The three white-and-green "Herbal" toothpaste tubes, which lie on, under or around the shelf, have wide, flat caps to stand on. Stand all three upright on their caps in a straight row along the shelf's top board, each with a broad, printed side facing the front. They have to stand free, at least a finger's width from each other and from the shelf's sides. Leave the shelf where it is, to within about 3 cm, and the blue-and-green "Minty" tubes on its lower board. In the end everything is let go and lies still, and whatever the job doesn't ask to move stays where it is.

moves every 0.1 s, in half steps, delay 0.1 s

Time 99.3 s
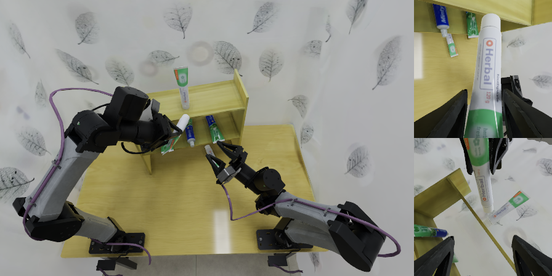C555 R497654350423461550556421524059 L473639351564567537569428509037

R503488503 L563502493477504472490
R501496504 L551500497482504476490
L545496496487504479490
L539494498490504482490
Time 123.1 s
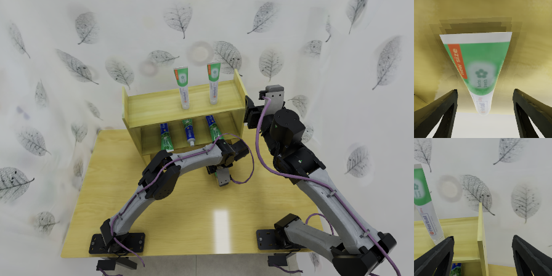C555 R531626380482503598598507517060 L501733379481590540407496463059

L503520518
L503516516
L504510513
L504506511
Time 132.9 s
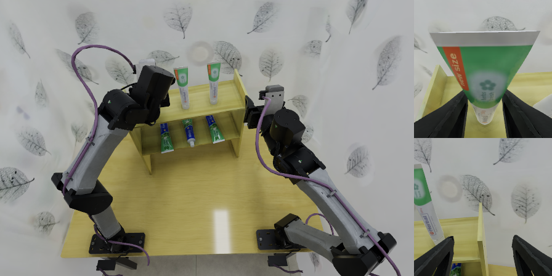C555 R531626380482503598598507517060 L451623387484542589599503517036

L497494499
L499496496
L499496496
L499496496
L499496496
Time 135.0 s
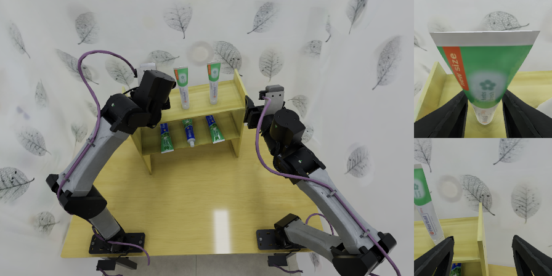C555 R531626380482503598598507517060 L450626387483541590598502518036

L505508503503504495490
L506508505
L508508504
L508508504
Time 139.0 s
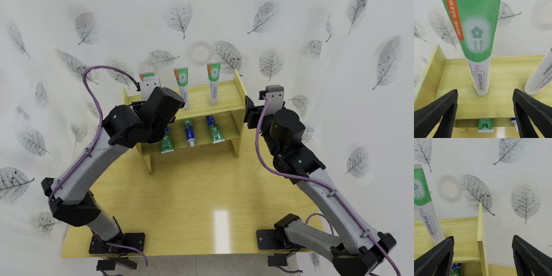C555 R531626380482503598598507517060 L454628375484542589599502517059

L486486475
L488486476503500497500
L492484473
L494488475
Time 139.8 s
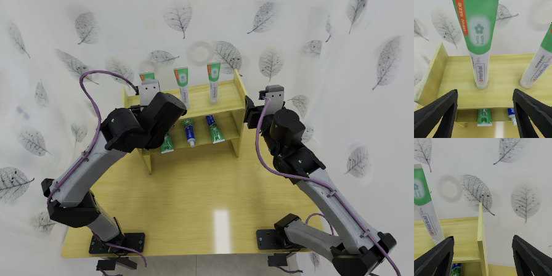C555 R531626380482503598598507517060 L454626371485541590599500517059

L489494491
L489494491
L491494492
L491494492
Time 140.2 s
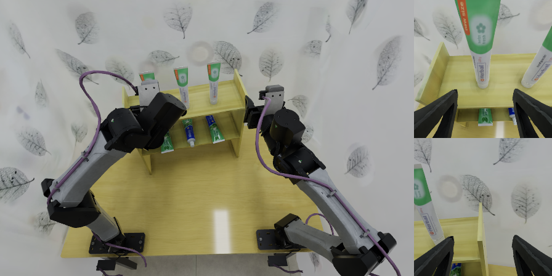C555 R531626380482503598598507517060 L454627371484541590599501517059

L492494494
L495496497
hold
L503504501
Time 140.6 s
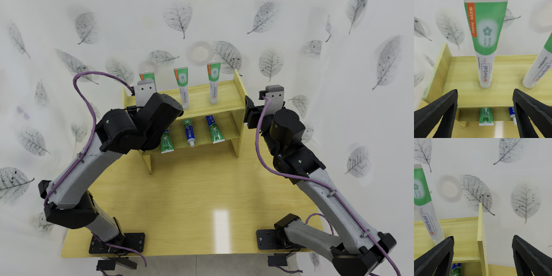C555 R531626380482503598598507517060 L452625370485540590599500517059

L505504503
L505504503
L503504503
L503504503
L505504503
L503504503
L503504503
L503504503
L505504503
L504504501
L504504501
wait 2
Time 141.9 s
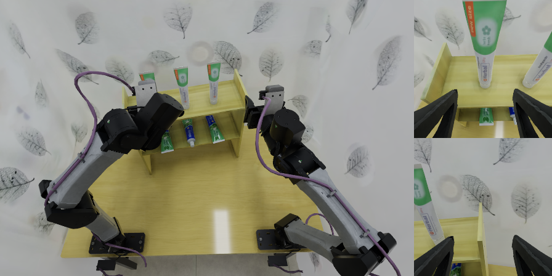C555 R531626380482503598598507517060 L453625370484540590599500517059

hold
hold
hold
hold
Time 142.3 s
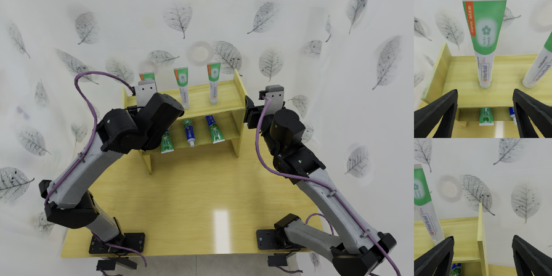C555 R531626380482503598598507517060 L453625370484540590599500517059

done
